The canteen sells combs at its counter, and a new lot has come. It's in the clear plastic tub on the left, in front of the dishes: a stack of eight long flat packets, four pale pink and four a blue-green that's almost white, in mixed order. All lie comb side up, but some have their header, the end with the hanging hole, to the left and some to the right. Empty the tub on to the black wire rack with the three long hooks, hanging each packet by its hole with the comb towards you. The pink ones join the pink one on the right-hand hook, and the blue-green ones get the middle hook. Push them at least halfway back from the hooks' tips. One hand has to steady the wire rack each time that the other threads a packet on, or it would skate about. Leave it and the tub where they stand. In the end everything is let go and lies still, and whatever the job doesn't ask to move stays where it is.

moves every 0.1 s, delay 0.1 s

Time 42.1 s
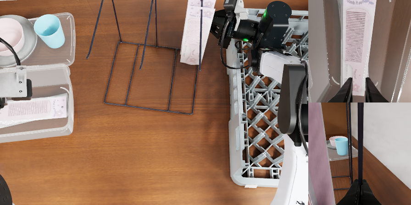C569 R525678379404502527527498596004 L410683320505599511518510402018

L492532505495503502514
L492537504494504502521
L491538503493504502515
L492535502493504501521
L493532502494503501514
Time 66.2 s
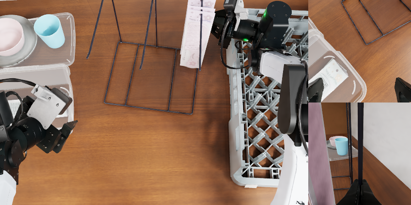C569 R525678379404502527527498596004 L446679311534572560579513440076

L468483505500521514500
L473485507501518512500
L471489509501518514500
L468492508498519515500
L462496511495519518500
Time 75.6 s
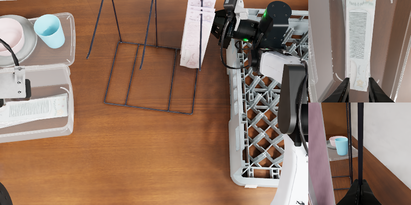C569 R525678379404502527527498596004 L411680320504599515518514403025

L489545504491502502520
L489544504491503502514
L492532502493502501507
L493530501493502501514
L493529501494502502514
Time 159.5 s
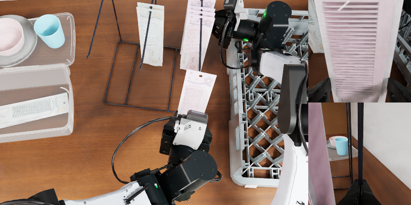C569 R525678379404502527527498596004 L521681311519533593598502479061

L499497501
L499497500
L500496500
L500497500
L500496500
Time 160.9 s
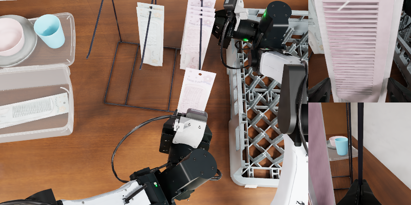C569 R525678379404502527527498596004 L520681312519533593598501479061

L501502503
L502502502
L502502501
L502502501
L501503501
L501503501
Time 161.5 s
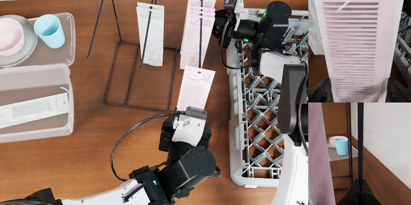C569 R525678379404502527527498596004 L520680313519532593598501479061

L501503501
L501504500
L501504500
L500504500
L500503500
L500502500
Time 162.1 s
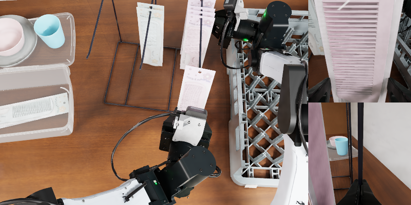C569 R525678379404502527527498596004 L521680313519532593598501479061

hold
hold
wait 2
L500502502
L501503505
L501503506
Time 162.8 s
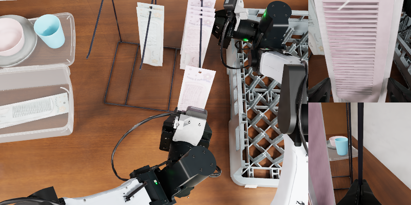C569 R525678379404502527527498596004 L521681313519532593598501479061

L501503506
L501502505
L501502505
L501501503
L501500502
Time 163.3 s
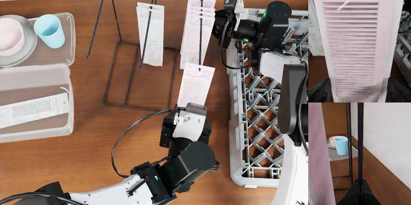C569 R525678379404502527527498596004 L521682316519532593598501480061

hold
hold
L501501503
L502503506
L502504508
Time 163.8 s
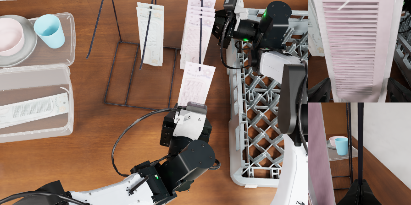C569 R525678379404502527527498596004 L521682316519532593598501479061

L502504508
L502503509501500500490
L503503511502500499490
L503504513503500500490
L502504515503500501490
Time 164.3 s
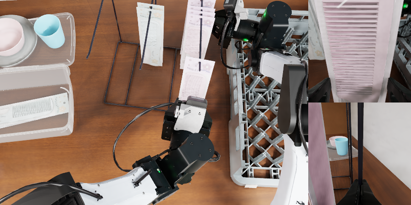C569 R525678379404502527527498596004 L522683321519530594598500480061

L502503518504500501490
L503504521505500501490
L503504523506500501490
L503505525506500502490
L503505526506500502490
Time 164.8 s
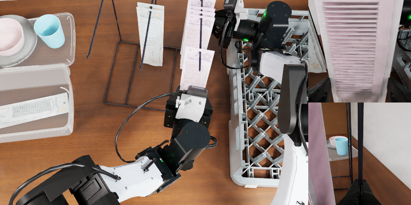C569 R525678379404502527527498596004 L523684330518522596598499482061

L503504526506500501490
L503504526506501501490
L503504526506500501490
L503504526505500501490
L503503522505500501490
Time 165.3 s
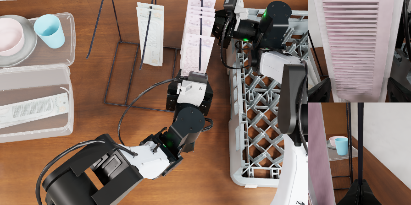C569 R525678379404502527527498596004 L524685342517511598599499483061

L502503518504500501490
L502503514
L502503512
L502502510
L502503509500501501490
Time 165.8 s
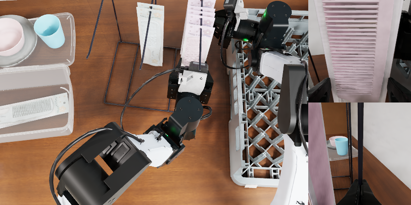C569 R525678379404502527527498596004 L524684349516506599599500484061

L501505507
L501506507
L501504507
L502504505
L501505503499501501517
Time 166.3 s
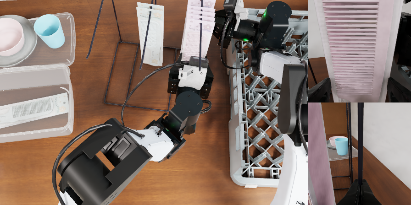C569 R525678379404502527527498596004 L524684352516505599599500484061

L501506501499501501517
L501506500499501501515
L501505500
L501505499
L501504499
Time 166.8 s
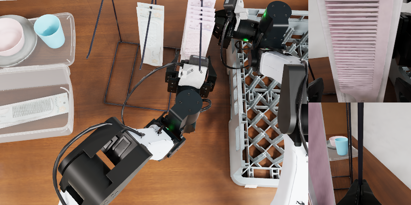C569 R525678379404502527527498596004 L524684353516505599599500484076

L501504500
L500503500
L500502500
hold
hold
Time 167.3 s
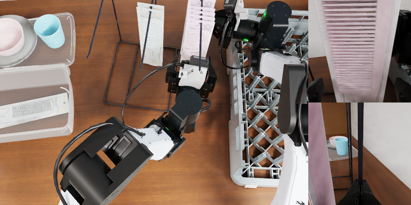C569 R525678379404502527527498596004 L525685353517506598599501483076

L497502486
L494503472
L487502460499500501500
L484494455499500500500
L483480454500500497500
L487478468501499496500
L481480472500499496500
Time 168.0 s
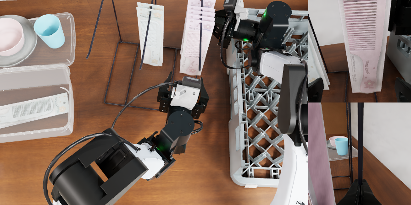C569 R525678379404502527527498596004 L520689340518511598598504481076

L473483472498500497500
L466482468496501498500
L476482476498501496500
L477483477497502496500
L473488474495503498500
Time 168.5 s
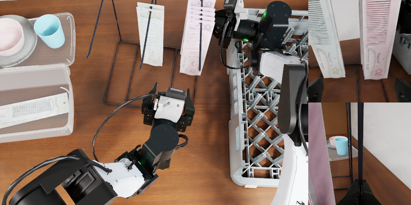C569 R525678379404502527527498596004 L510685330519515597598504480076

L466486471495503498500
L475484480498502496500
L473488483496503498500
L468494483493505501500
L460490481493506501500
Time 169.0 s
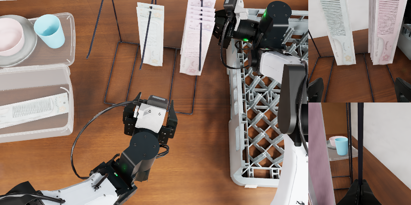C569 R525678379404502527527498596004 L499682321521525594597506477076

L475487486497506498500
L477490488497508501500
L471498489493510506500
L464496489493511507500
L467490490494514506500
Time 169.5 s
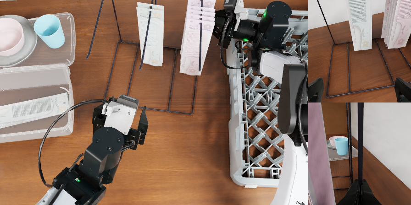C569 R525678379404502527527498596004 L483680318523538590596508472076

L470491491494516507500
L476486494496517507500
L478478496498518506500
L476478496498519507500
L477479496498519507500
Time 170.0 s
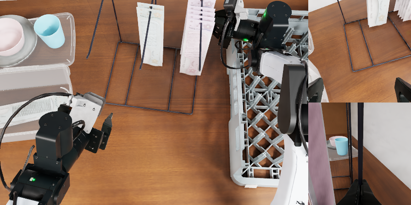C569 R525678379404502527527498596004 L464681314526556579592511462076

L477479497499520508500
L475481498499520509500
L475484498499519509500
L473484500499520511500
L470485501499520512500
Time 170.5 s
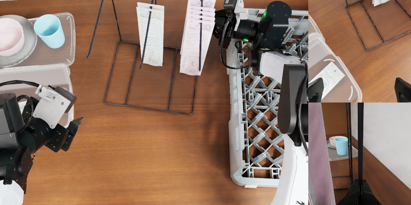C569 R525678379404502527527498596004 L448678312531569565584512447076

L474487504501518511500
L472490506500519513500
L469493506497520514500
L475494507499516512500
L473497508498517513500
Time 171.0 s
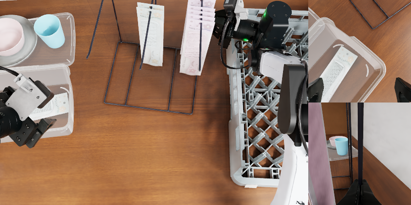C569 R525678379404502527527498596004 L435676312534580550571513431076

L469500507494517515500
L462504512492517518500
L462508513491518520500
L464511514491518520500
L465512514490517520500
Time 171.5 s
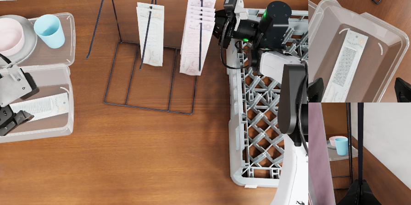C569 R525678379404502527527498596004 L423678317529590532554512417076

L466515514488517520500
L468516514487517520500
L469522514487517520500
L473527514488517519500
L481522509490514515500
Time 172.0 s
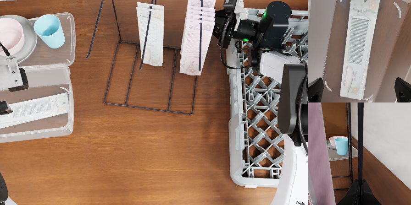C569 R525678379404502527527498596004 L409686324514598512535506407076

L487526505493510511500
L491530505496508509500
L494536504496507507500
L501534497494506504500
L504532494494504503500
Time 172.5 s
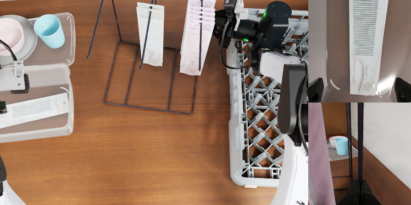C569 R525678379404502527527498596004 L402697327503600504526503403076

L505526496496503502500
L506525496497503502500
L506524495497502501500
L507521495497502501500
L507518495497502500500
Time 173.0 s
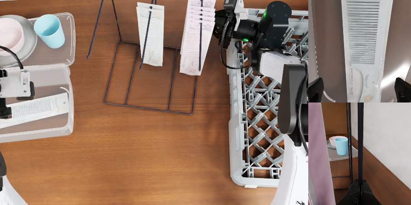C569 R525678379404502527527498596004 L402706327502600503524502403076

L507516495497502500500
L507516496497502501500
L507516496497502501500
L507516495497502501500
L507513495497502500500
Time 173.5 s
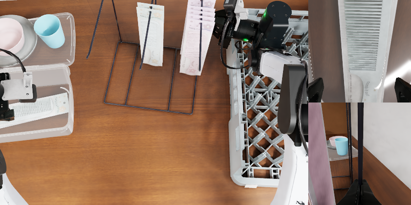C569 R525678379404502527527498596004 L402710327501600503524502403076

L507509495497502500500
L507507496498502501500
L506506496498502501500
L506506496498502501500
L506505496498502501500
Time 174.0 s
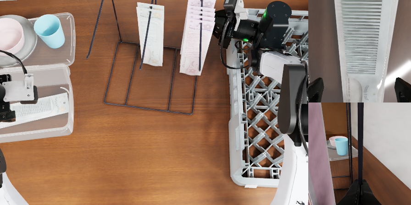C569 R525678379404502527527498596004 L402712326502600502524501403076

L505504497
L503502499
hold
hold
hold
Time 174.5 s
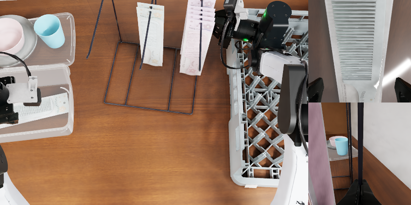C569 R525678379404502527527498596004 L404713326501600500523500403076

hold
L500503501
L500506501
L501506500
L501508499500500501500
L501510499
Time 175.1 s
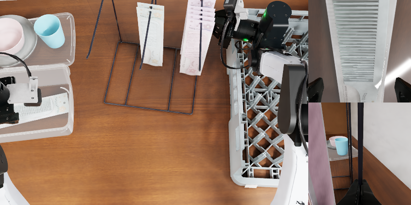C569 R525678379404502527527498596004 L403714326500600501522501403076

L501510498
L500510498
L500509499
L500508498
L500506498
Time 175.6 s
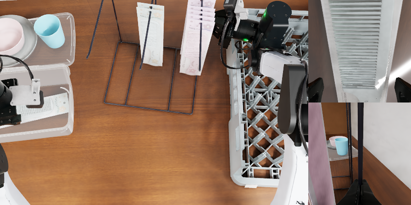C569 R525678379404502527527498596004 L403717326499600502522502402076

L500505498
L500504499
L500504499
L500503499
hold
hold
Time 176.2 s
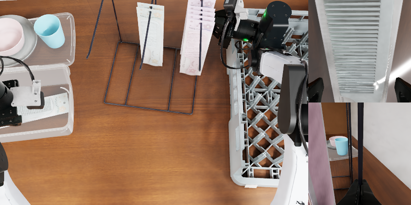C569 R525678379404502527527498596004 L404718326499600501522501402076

hold
L500501500
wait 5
L500500500500500501460
L500500500500500501460
L500500500500500501460
L500500499500500500460
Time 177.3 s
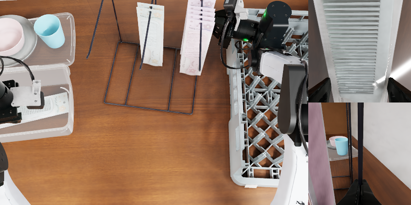C569 R525678379404502527527498596004 L404718326499600501522501402061

L500500499500500500460
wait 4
L501497499
L501494499
L500488500
L500482501
L498467506
L495453513
L493435519506500502490
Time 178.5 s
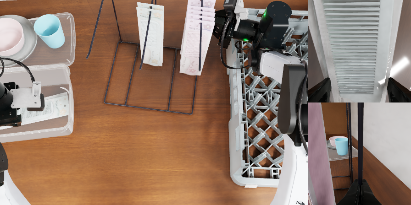C569 R525678379404502527527498596004 L404716323501600495522495403061

L495425516507500503490
L501419508510498501490
L505415503513496500490
L515425496516491495490
L523438491520487490490
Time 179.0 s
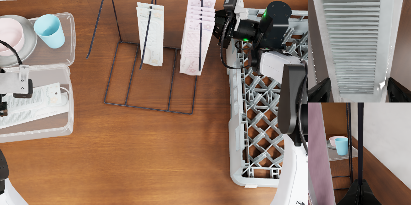C569 R525678379404502527527498596004 L405693323501600497523496403061

L530453485520484486490
L533465480518482483490
L532471481518481481490
L533473481518481480490
L535473483518481480490
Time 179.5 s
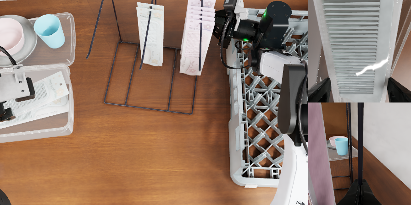C569 R525678379404502527527498596004 L416680315513597518540512409061

L538472484519482480490
L541475486518482480490
L543477486518482479490
L546480488517482479490
L548482489515482478490
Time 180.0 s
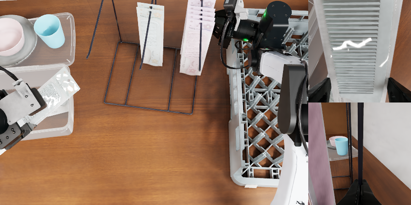C569 R525678379404502527527498596004 L429675308523587544561523424061

L538485493510487482490
L537488494509488482490
L540491495510487482490
L537491493509489484490
L537491493508487483490
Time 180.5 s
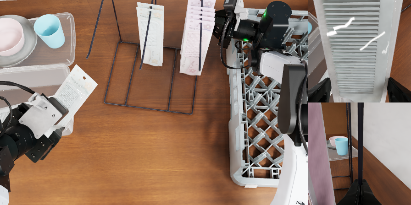C569 R525678379404502527527498596004 L445673305529573562574524438061

L537495495508485484490
L533498494506485485490
L530498494505483485490
L529498497506481485490
L525498497506482486490
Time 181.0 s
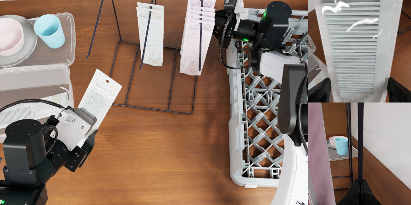C569 R525678379404502527527498596004 L463674303534559573582519446061

L522498498507479486490
L523498500508478486490
L519497501508479487490
L516497503508477487490
L518498504509476487490
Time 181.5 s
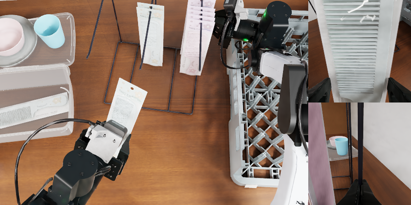C569 R525678379404502527527498596004 L481675300534544583590511457061

L517499503508478488490
L506501512506480491490
L499499519505483492490
L499498520504488494490
L499499514503492497490
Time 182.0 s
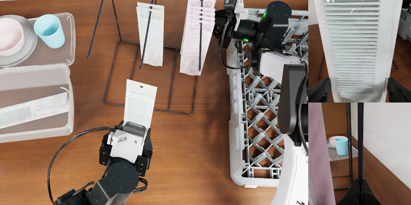C569 R525678379404502527527498596004 L490678303523534591597503474061

L498498512502495498490
L498497512502496498490
L497497513501497498490
L497497513
L499495513
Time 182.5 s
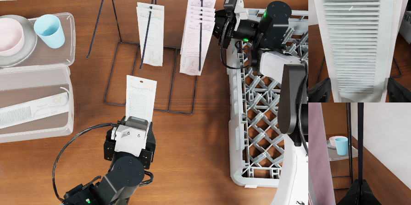C569 R525678379404502527527498596004 L490680307519533593598503479061

L501494512
L502494512
L502491510
L502491508
L503488506502501498490
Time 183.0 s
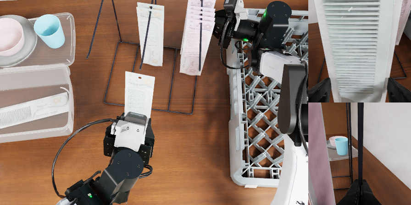C569 R525678379404502527527498596004 L490682310518534592598503480061

L503488506502500498490
L502488506502500498490
L502488506502500498490
L502488506502500498490
L503489505502500498490
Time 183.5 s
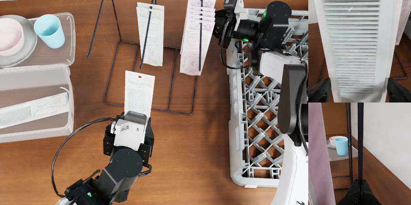C569 R525678379404502527527498596004 L490682310518534592598503480061

L502492503
L501496501
L500498501
L500498500
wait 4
L499499502
L499500504
L499501505
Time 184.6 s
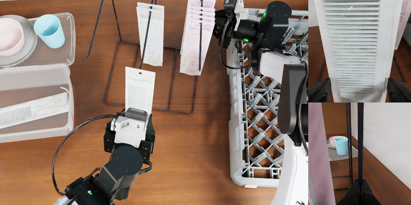C569 R525678379404502527527498596004 L490679311519532593598502480061

L500502505
L501504503
L502504501
L502504501
L501503501
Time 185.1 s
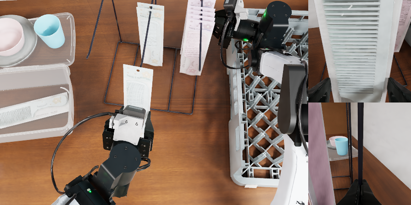C569 R525678379404502527527498596004 L490679313518531593598501481061

L501504501
L501503500
L500502500
hold
hold
